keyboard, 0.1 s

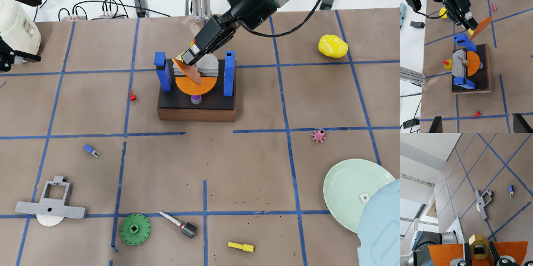R -41 450 370, -78 47 -40, 19 80 57, 22. L -263 327 328, 46 81 35, -3 41 -91, 81. Camera 802, -5 91 42, 100 5 0

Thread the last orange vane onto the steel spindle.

R> f4 w3 e2 l2 x12 L> a4 r3 w2 k1 j1
